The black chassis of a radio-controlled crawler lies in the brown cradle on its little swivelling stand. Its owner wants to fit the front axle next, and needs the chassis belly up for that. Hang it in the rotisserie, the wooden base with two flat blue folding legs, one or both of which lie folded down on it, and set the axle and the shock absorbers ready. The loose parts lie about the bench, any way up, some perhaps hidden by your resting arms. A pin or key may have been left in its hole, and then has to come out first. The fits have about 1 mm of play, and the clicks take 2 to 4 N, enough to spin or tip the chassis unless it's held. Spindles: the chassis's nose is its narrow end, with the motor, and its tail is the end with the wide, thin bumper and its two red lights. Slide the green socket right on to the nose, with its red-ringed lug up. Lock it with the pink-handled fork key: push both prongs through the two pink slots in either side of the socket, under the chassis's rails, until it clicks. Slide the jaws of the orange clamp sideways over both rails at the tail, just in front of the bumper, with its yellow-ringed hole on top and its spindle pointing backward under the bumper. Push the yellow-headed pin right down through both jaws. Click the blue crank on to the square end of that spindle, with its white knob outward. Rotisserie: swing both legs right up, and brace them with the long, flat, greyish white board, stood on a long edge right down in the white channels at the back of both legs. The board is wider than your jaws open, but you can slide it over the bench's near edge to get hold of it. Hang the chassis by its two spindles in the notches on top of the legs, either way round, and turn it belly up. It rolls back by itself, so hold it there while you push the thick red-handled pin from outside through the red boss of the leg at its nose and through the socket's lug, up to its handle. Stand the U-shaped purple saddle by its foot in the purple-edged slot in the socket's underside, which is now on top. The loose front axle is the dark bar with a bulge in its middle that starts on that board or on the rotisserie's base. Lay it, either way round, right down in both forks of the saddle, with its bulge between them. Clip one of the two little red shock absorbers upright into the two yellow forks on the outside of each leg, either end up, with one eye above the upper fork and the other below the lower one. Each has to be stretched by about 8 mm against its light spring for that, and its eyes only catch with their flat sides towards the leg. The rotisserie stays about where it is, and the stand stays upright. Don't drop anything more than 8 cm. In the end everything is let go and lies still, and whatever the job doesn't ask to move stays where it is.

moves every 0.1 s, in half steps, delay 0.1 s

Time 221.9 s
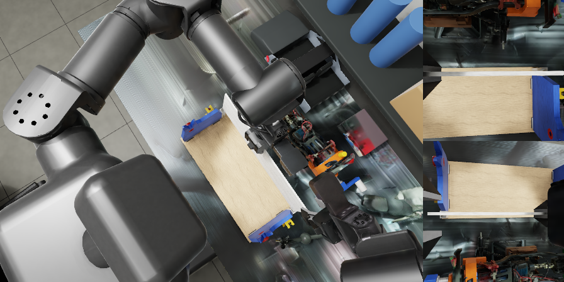C579 R566689246483596524582501557037e564602159 L539707286510598484417499444005e482632342

hold
R499514502 L501502498
R498528503 L502506497498498499496
R496544502 L502508497
R496552502 L499508497e502476501
R494556501 L500504500e502466501
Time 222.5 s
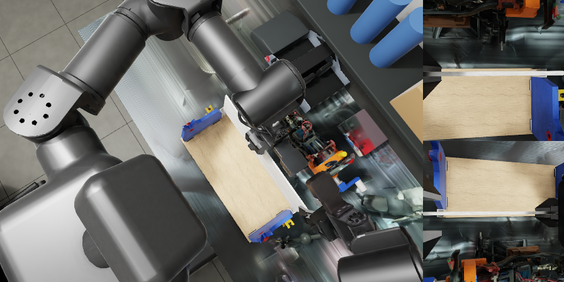C579 R566695247483596524583500556037e566604160 L540708285511598484417500444005e482632342

R494554501 L500500507
R494546501
R494540501
R497522501500500500463 Le501482498
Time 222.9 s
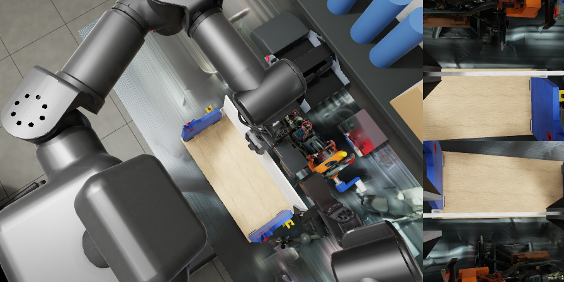C579 R566705248483596524583500556037e568607164 L540709285511598484417500444005e483628342

R498508499500500500463 Le501482498
R499502502500500500477
hold
hold
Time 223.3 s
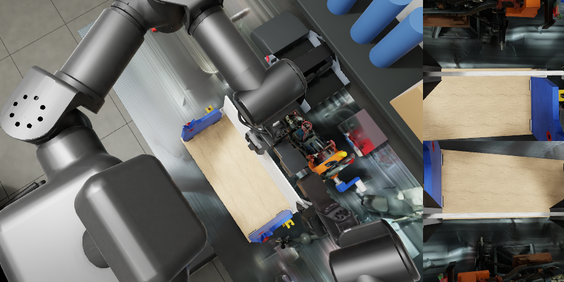C579 R565707248483596524583500556005e568608164 L540709285511598484417500444005e483626342

hold
R500506500 L500506500
R500512500 L500512500
R500516500 L499516497
R499518497 L499518497
R501518498 L501518498
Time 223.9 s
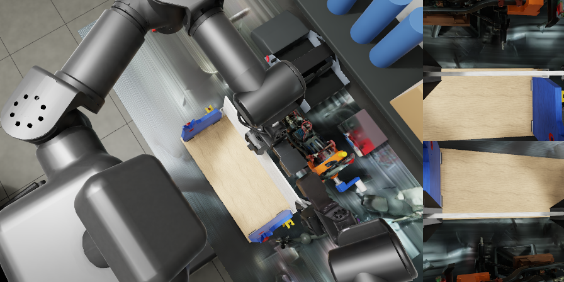C579 R565709248483595524583500556005e569609165 L540710285510598484417500444005e483627342

R500518500 L501518498e501496498
R498522499 L499522497e501498498
R500524500 L500524500
R500528500 L500528500
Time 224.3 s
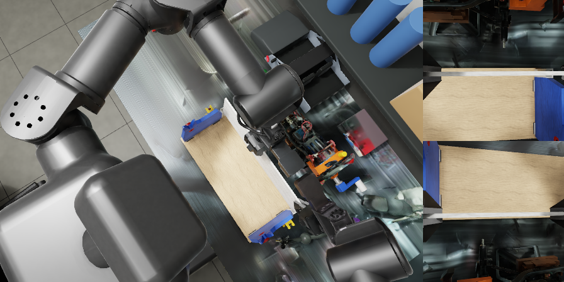C579 R565713248483596524583500556005e569611166 L540714285510598484417500444005e483627341

R501532498 L501532498
R499534497 L499534497
R498534499 L499534497
R500530500 L500530500
